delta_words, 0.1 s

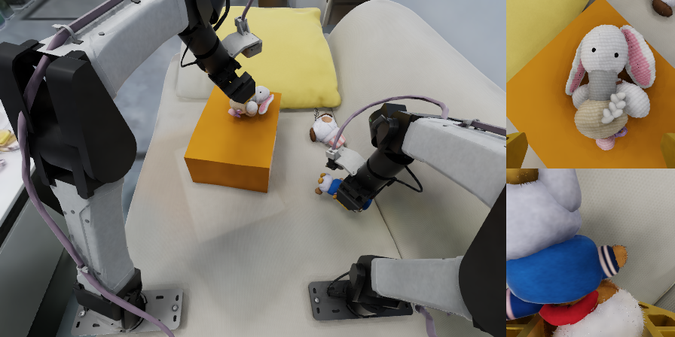R 247 501 282, -5 99 10, 75 -3 66, 45. L -42 346 493, 34 88 35, 62 7 -78, 90. Camera 559, 1 82 58, 100 -1 0

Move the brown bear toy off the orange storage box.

R left 5 down 39 near 12 tipnear 1 ccw 2 tipleft 2 close 5 L right 30 up 3 away 17 tipaway 3 cw 8 tipright 1 close 1
